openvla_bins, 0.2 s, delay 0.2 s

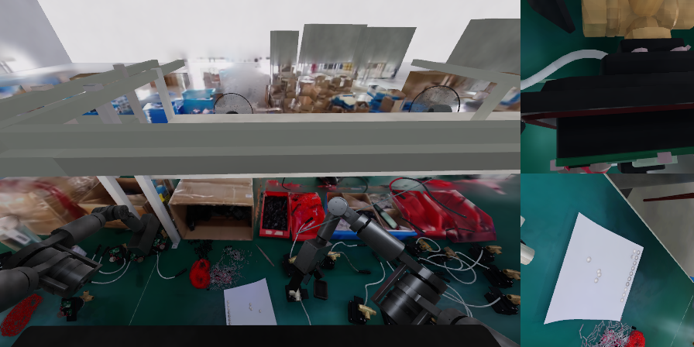R 130 357 584, -43 90 8, -60 -22 -77, 72. L -494 336 840, 2 70 71, -5 -71 70, 73. Base. Camera 837, 0 -78 -62

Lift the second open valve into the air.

126 124 125 109 141 142 223 128 128 128 128 128 128 126 128 128 128
